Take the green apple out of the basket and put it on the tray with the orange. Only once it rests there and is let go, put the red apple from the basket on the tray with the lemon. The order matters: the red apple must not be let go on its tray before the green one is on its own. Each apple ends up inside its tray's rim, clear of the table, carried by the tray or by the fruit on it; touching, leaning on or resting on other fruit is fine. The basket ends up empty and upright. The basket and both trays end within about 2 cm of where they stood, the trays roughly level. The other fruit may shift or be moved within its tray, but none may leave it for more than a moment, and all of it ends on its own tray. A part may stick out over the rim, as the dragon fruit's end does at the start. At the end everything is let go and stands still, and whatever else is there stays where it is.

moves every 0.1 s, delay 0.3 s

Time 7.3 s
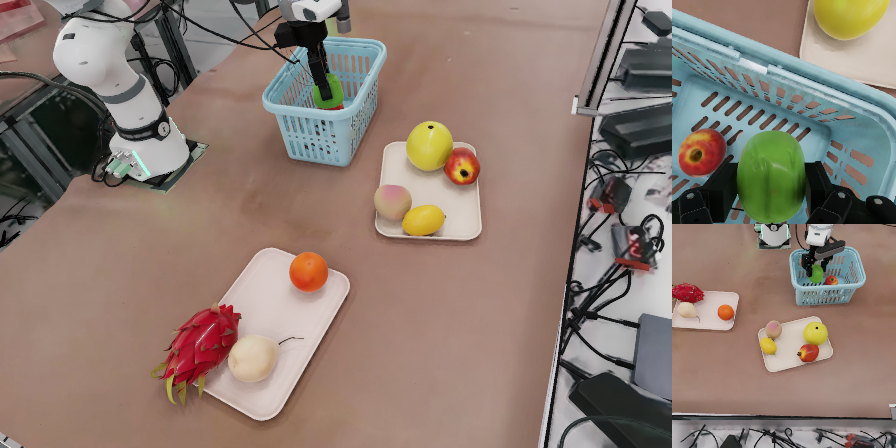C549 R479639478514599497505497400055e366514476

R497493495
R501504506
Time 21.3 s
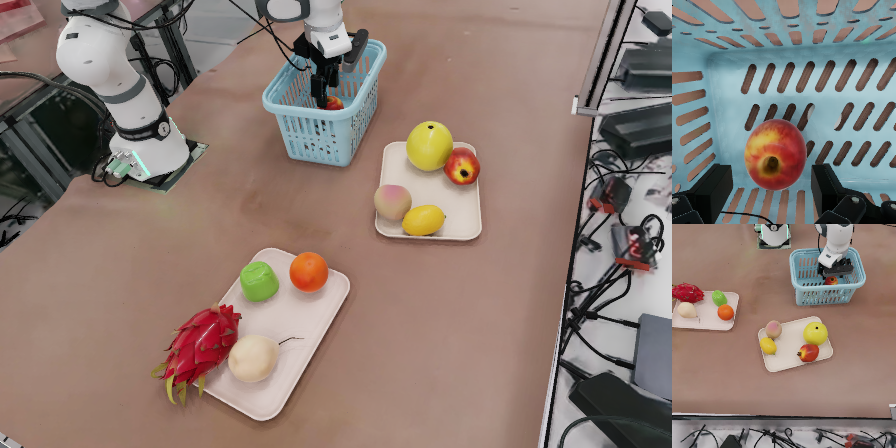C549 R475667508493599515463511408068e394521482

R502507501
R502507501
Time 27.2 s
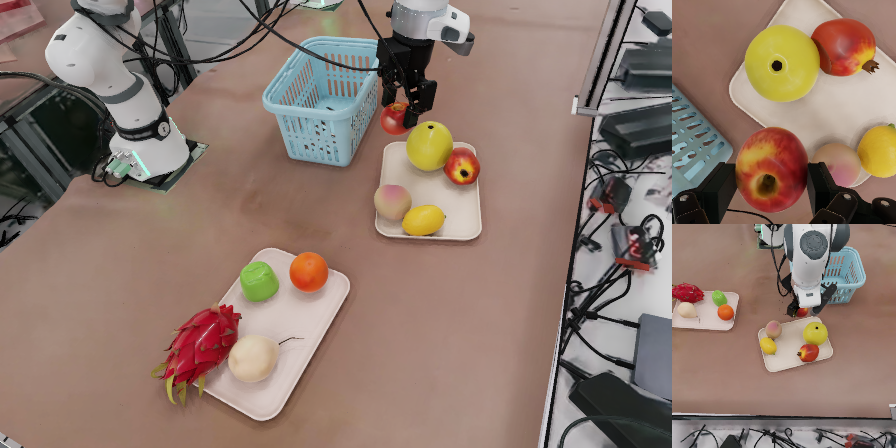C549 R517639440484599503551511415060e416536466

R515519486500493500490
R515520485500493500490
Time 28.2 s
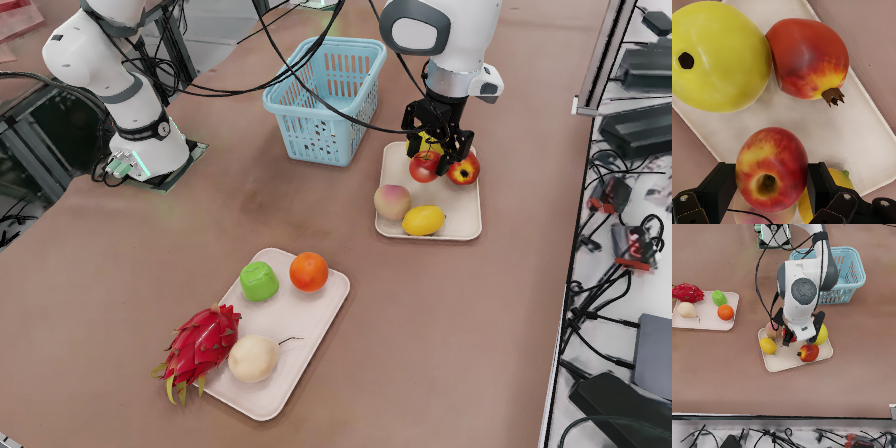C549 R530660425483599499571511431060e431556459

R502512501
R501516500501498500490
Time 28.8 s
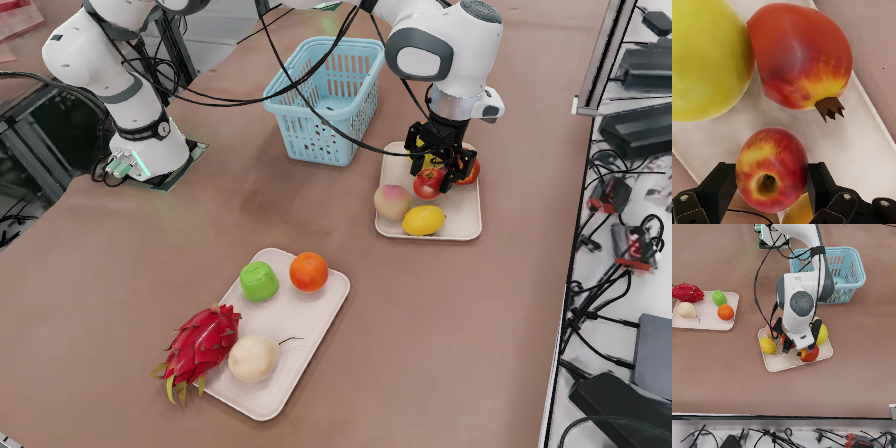C549 R532671423483599498575511434060e434562457

R501508500
R501508500
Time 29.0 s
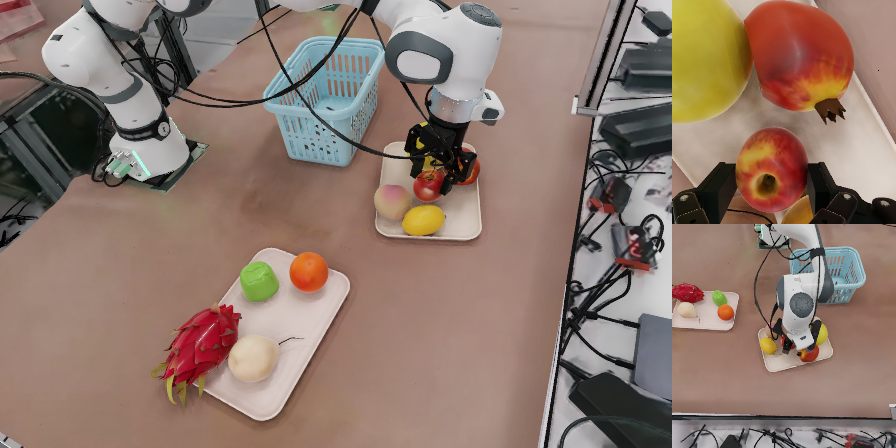C549 R532671423483599498575512434060e435563457

R501507500
R501504500
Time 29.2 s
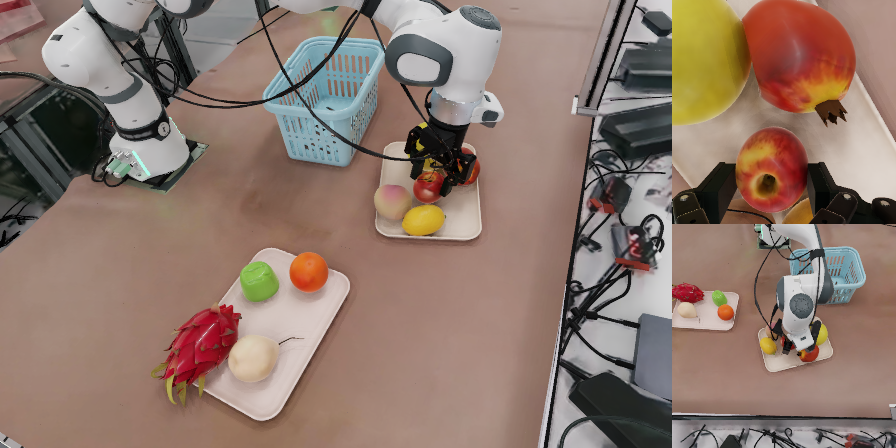C549 R532672423483599498575512434060e435563457

R501501500
R501501500500501500514
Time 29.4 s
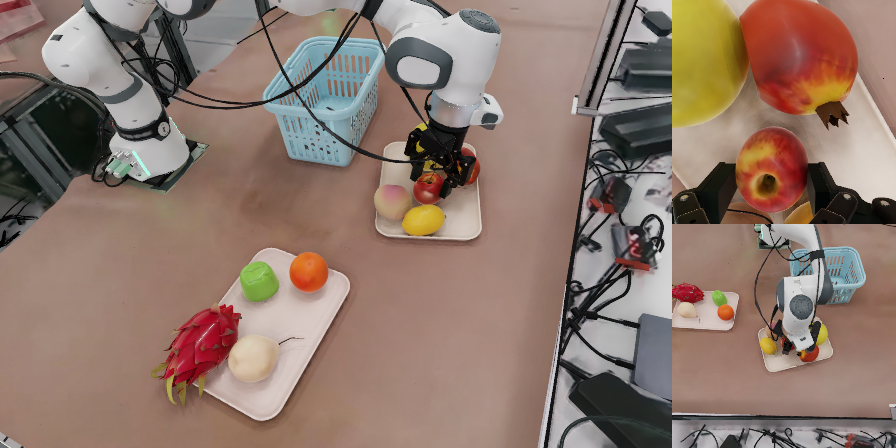C549 R532674423483599498575512434060e435564457

R501502500500501500507
R501502500500500500507
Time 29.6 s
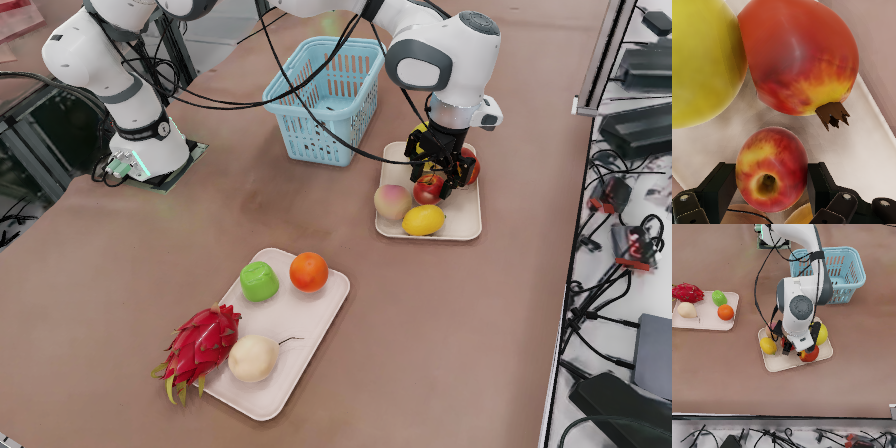C549 R532674423483599498575512434060e435564457

hold
hold
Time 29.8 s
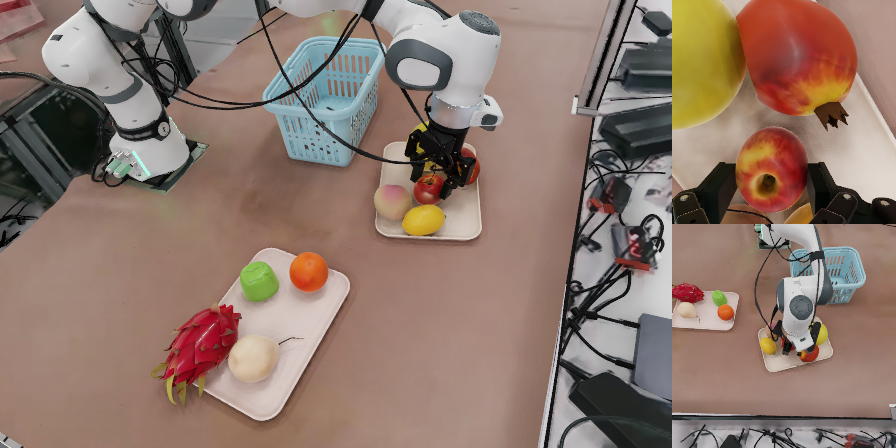C549 R532674423483599498574511434062e435564457

hold
hold
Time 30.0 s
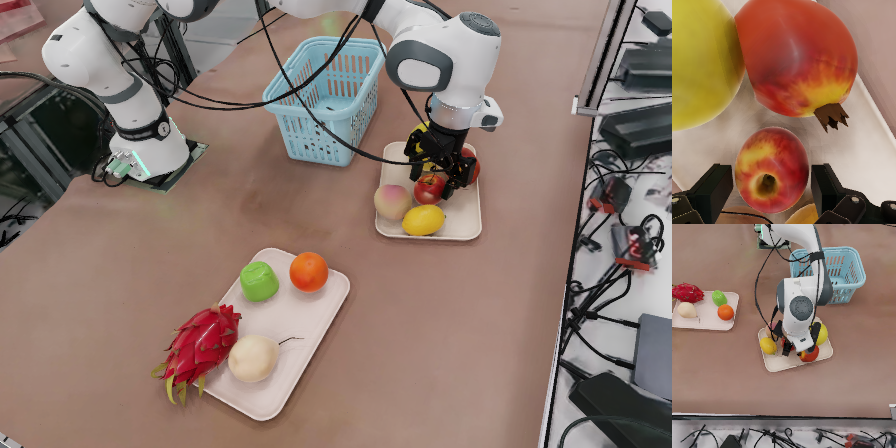C549 R532674423483599498574511434067e435564457

hold
R501491500
R502482499
R501468499
R501462498
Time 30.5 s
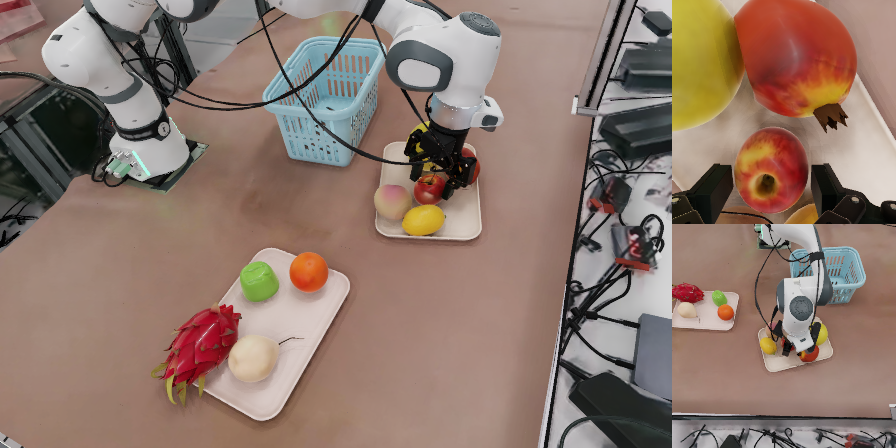C549 R532674423483599498574511434067e435564457

R500457499
R499456500
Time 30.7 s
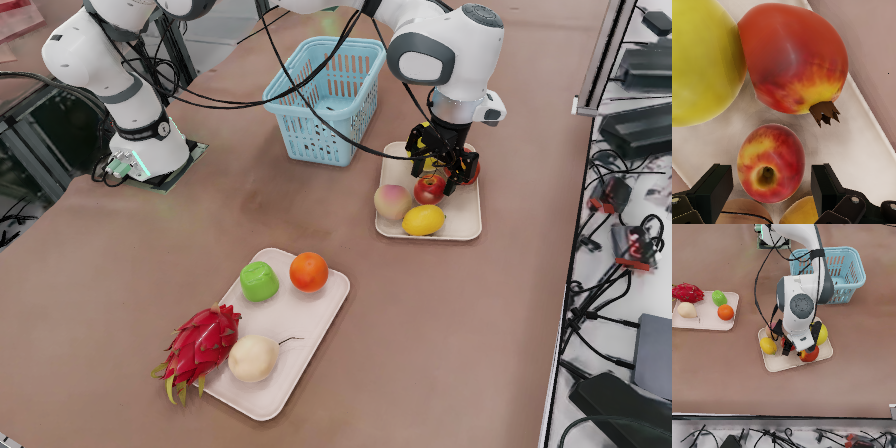C549 R533668423483599498574511434067e434562457

R499455501
R499454501
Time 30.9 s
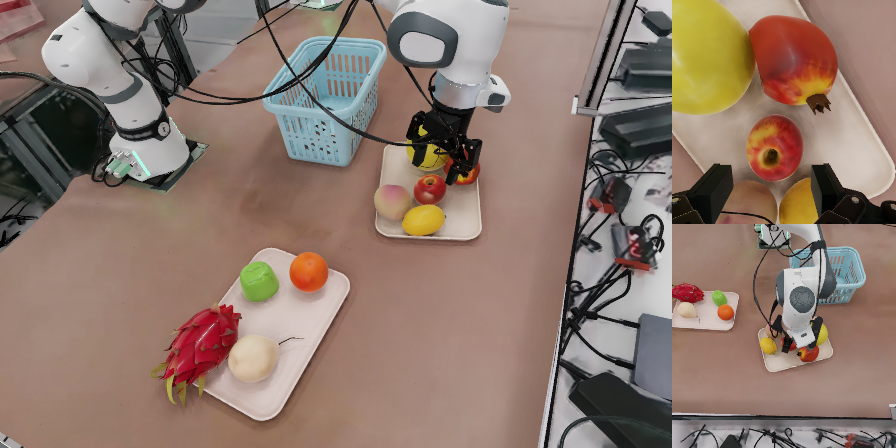C549 R533661422483599498574511434067e433560457

R499474500
R499494500
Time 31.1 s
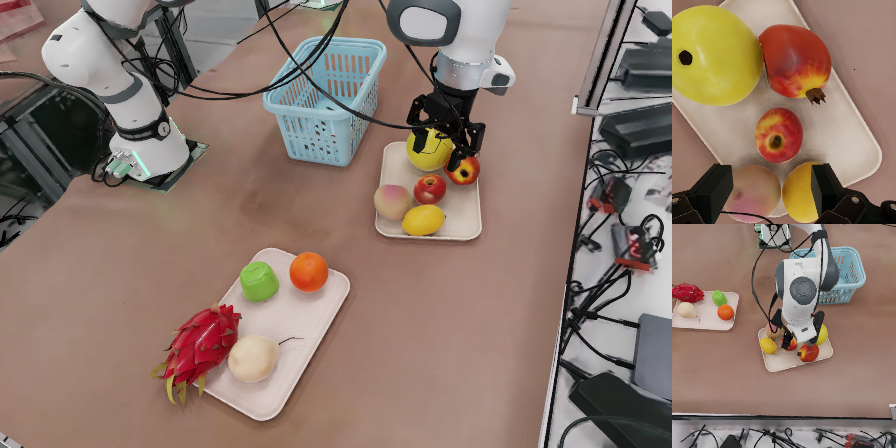C549 R533651422483599498574511434067e432557458

R500507500
R501503500
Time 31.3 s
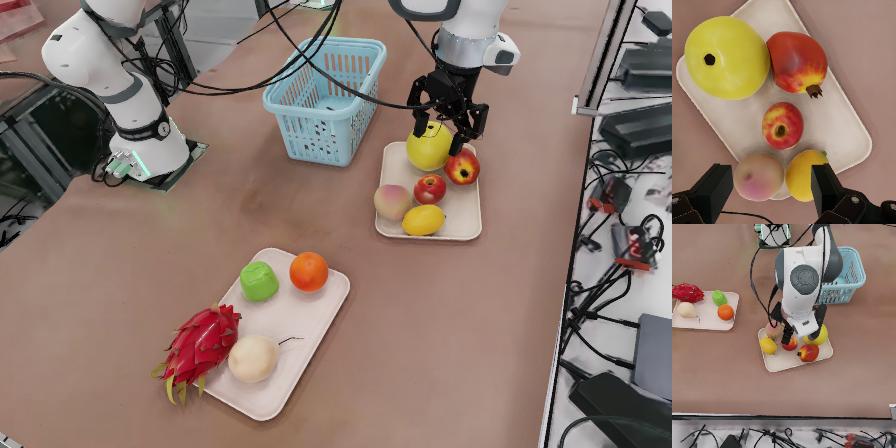C549 R533640423483599498574511434067e431555458

R500497500
R499498500
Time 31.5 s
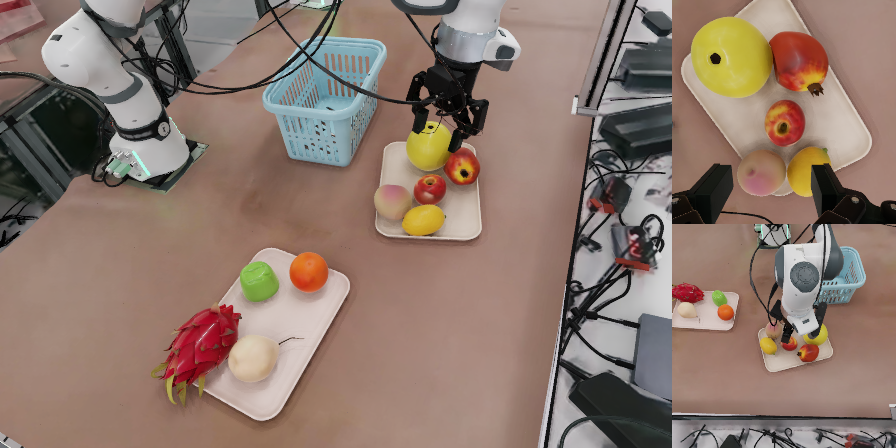C549 R533643422483599498574512434067e431555458

hold
hold
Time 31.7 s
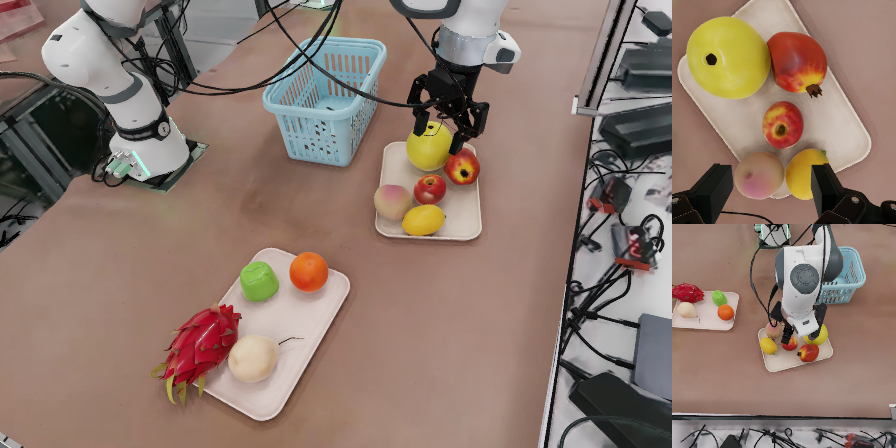C549 R533642422483599498574511434067e431555458

hold
hold
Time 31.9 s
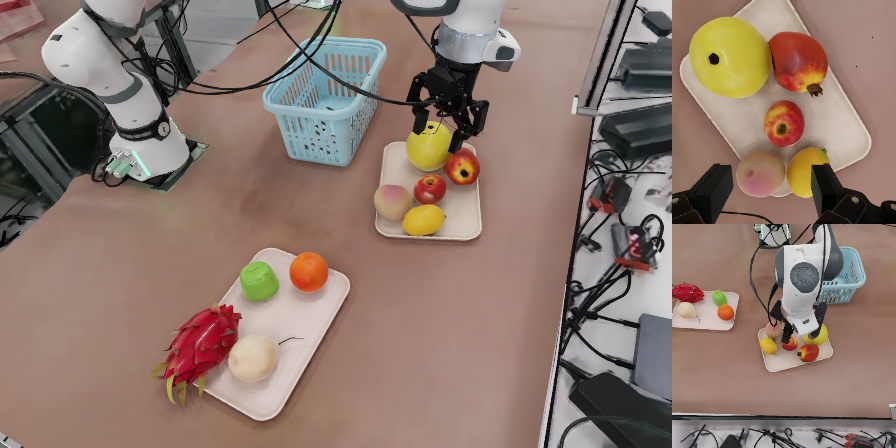C549 R533642422483599498574512434067e431555458

hold
hold
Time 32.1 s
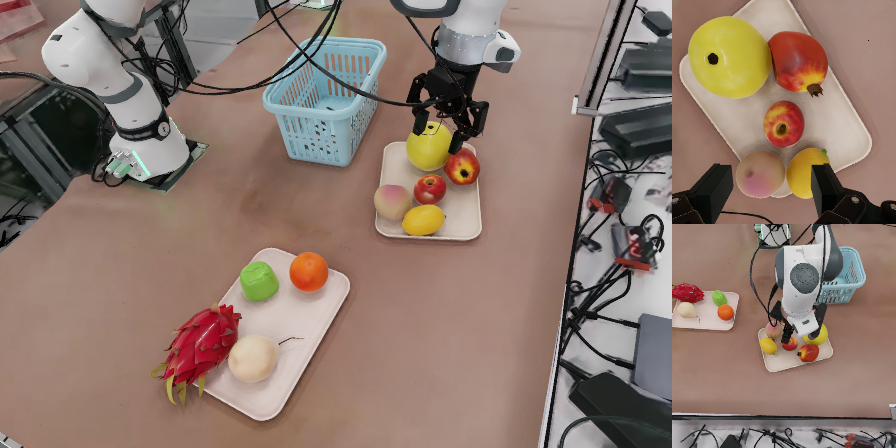C549 R533642422483599498574511434067e431555458

hold
hold
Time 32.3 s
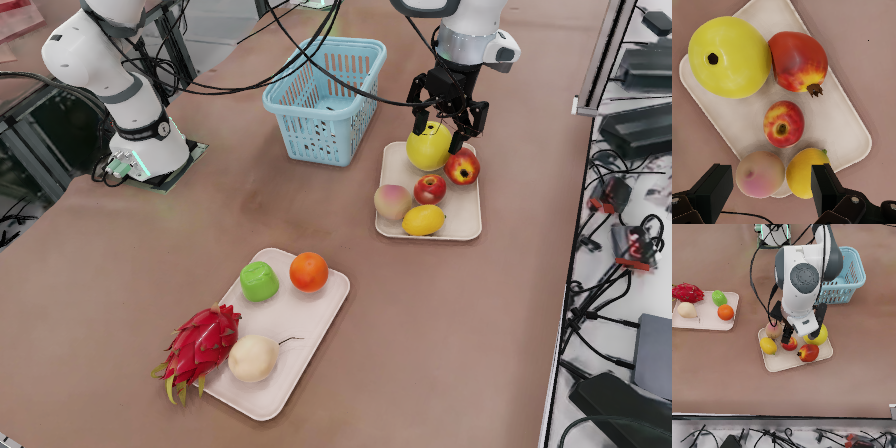C549 R533642422483599498574511434067e431555458

hold
hold
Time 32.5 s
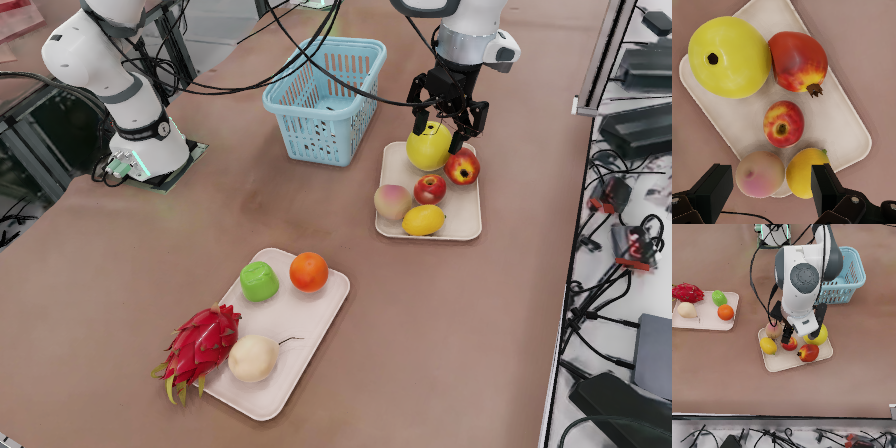C549 R533642422483599498574511434067e431555458

hold
hold
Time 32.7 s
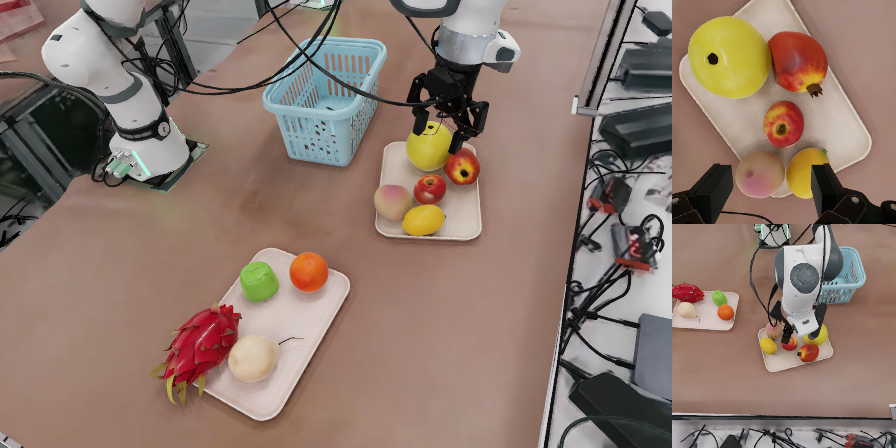C549 R533642422483599498574511434067e431555458

hold
hold
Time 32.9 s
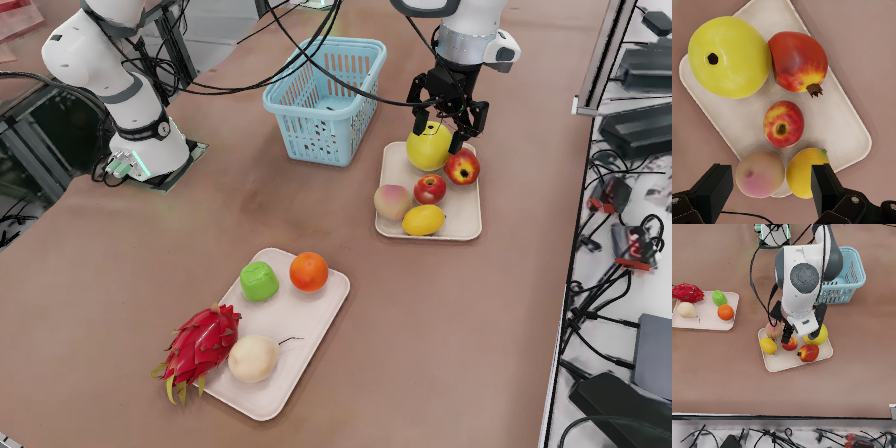C549 R533642422483599498574511434067e431555458

hold
hold
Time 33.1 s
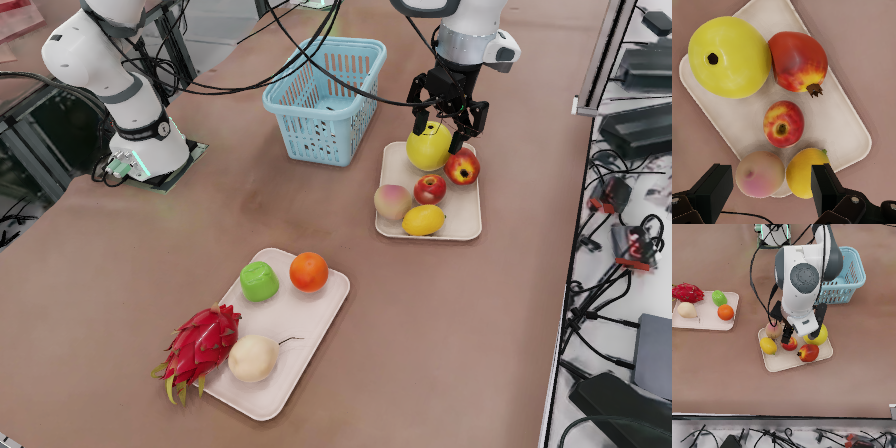C549 R533642422483599498574511434067e431555458

done
